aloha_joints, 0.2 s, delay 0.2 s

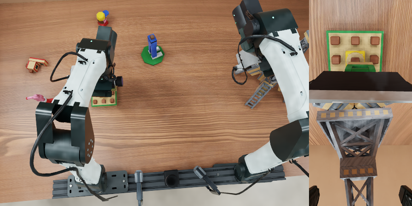R joints 9 98 97 -88 47 -87, 319 -332 247, 12 -71 -70, 99 10 7, 82. L joints -11 103 78 -64 -12 -100, 330 222 105, 6 23 -97, 100 -2 5, 72. Camera -4 50 883, 31 -1 -95, -7 -100 -1
[-0.201, 1.805, 1.358, -1.117, -0.210, -1.742, 0.76, 0.155, 1.705, 1.692, -1.539, 0.823, -1.512, 0.87]

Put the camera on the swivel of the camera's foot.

[-0.190, 1.800, 1.334, -1.103, -0.223, -1.741, 0.59, 0.155, 1.705, 1.692, -1.539, 0.823, -1.512, 0.87]
